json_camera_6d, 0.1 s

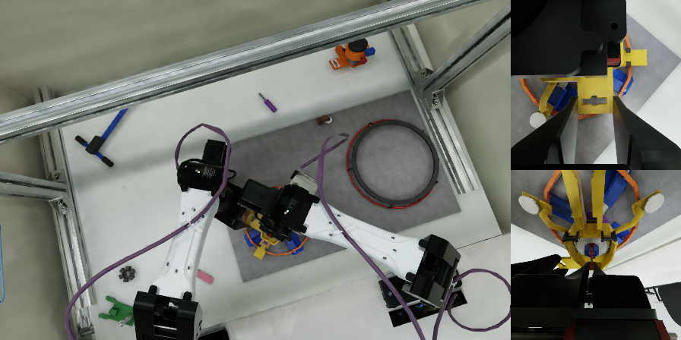R 41 146 840, -2 22 98, 86 50 -9, 9. L -16 112 847, 29 34 89, -52 84 -15, 37. Camera 956, 0 -19 -98
{"right": {"position": [0.041, 0.146, 0.840], "rotation": [0.510, -0.838, 0.195, 0.860, 0.501, -0.093], "gripper": 0.009}, "left": {"position": [-0.016, 0.112, 0.847], "rotation": [0.801, 0.425, -0.421, -0.523, 0.840, -0.147], "gripper": 0.037}}

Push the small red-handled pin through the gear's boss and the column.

{"right": {"position": [0.042, 0.145, 0.835], "rotation": [0.509, -0.845, 0.164, 0.861, 0.500, -0.094], "gripper": 0.000}, "left": {"position": [-0.017, 0.114, 0.846], "rotation": [0.800, 0.426, -0.423, -0.529, 0.834, -0.160], "gripper": 0.000}}
